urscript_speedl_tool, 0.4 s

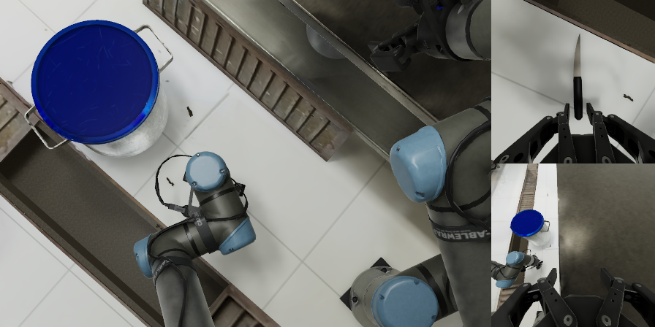R 221 868 340, -31 88 36, 73 -2 68, 87. L -69 1419 165, 0 100 0, -96 0 27, 38. Camera 1436, 0 99 15, 100 0 0

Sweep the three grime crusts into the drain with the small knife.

speedl(in_tool([0.000, 0.000, 0.000, 0.00, 0.00, 0.00]), a=5) # right
rq_move(1) # right
speedl(in_tool([-0.001, 0.000, 0.006, 0.00, 0.00, 0.00]), a=5) # left
rq_move(144) # left
